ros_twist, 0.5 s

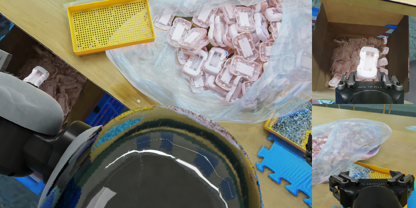R 296 -343 153, 78 20 -59, 24 -97 -1, 102. L 100 507 -105, 22 0 -98, 1 -100 0, 53. Camera 40 13 1030, 16 8 -98, 44 -90 0

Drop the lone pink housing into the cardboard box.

right_twist: {linear: {x: 0.000, y: 0.000, z: 0.000}, angular: {x: 0.00, y: 0.00, z: 0.00}}
right_gripper: {position: 0.102}
left_twist: {linear: {x: 0.000, y: 0.000, z: 0.002}, angular: {x: 0.00, y: 0.00, z: 0.00}}
left_gripper: {position: 0.073}
